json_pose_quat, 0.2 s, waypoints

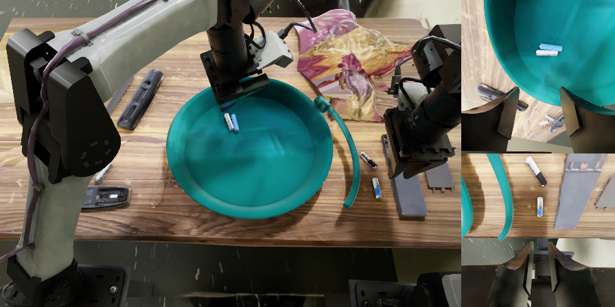R 226 -287 100, 0 0 -100, 4 -100 0, 22. L 377 49 115, 12 -11 -99, -93 -36 -7, 63. Camera 7 -1 599, 43 5 -90, 5 -100 -2
{"right": {"position": [0.226, -0.287, 0.100], "rotation": [0.002, -1.000, -0.020, 0.002], "gripper": 0.022}, "left": {"position": [0.377, 0.049, 0.115], "rotation": [0.014, 0.822, -0.564, 0.081], "gripper": 0.063}}

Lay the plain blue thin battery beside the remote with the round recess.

{"right": {"position": [0.225, -0.287, 0.100], "rotation": [0.002, -1.000, -0.016, 0.006]}, "left": {"position": [0.363, 0.034, 0.093], "rotation": [0.029, 0.811, -0.583, 0.036]}}
